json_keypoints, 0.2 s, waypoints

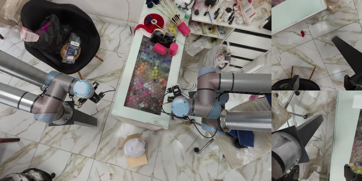R 7 -297 927, 30 -31 -90, 31 93 -21, 88. L 89 250 920, 21 16 -96, -73 69 -4, 88. Camera -182 -13 1858, 27 -2 -96, -8 -100 -1
{"right": {"points": [-29.6, -260.2, 1035.6, -10.1, -346.7, 938.5, 23.5, -247.0, 916.0]}, "left": {"points": [63.4, 230.2, 1035.9, 49.5, 287.0, 918.1, 127.5, 213.0, 922.4]}}

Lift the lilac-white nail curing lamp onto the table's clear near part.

{"right": {"points": [-46.7, -259.0, 1026.6, -28.7, -345.7, 929.4, 6.6, -246.5, 907.0]}, "left": {"points": [50.9, 225.4, 1024.3, 34.8, 280.7, 906.1, 114.7, 208.8, 910.5]}}
